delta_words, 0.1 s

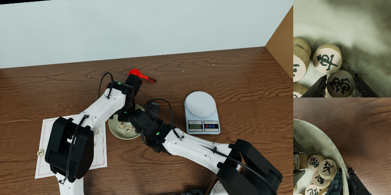R -18 712 298, -15 74 65, 97 24 -4, 8. L -101 742 328, -4 100 8, 0 -8 100, 25. Camera 813, -2 87 50, 100 2 0

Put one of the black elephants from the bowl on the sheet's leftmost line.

R right 0 close 8 L right 1 up 17 away 1 tipaway 2 tipright 1 close 2
